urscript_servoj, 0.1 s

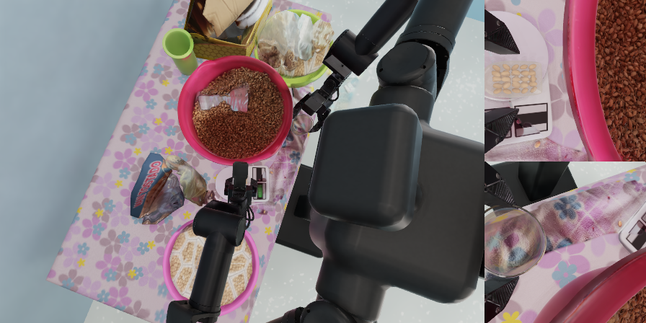R joints 123 -81 -52 -130 -24 12 4, 86 -283 65, 12 40 -91, 91 -41 -6, 81. L joints 125 134 88 -127 67 57 19, 241 22 89, 10 -40 -91, -96 -28 2, 67. Camera 216 84 1027, 5 -14 -99, -94 -34 0
servoj([2.1500, -1.4185, -0.9120, -2.2765, -0.4209, 0.2058, 0.0670]) # right
rq_move(54) # right
servoj([2.1877, 2.3401, 1.5424, -2.2181, 1.1715, 0.9921, 0.3383]) # left
rq_move(88) # left

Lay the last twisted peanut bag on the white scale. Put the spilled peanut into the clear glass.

servoj([2.1496, -1.4247, -0.9082, -2.2670, -0.4226, 0.1999, 0.0629]) # right
rq_move(0) # right
servoj([2.1452, 2.2713, 1.5132, -2.2711, 1.0827, 0.9514, 0.2164]) # left
rq_move(87) # left
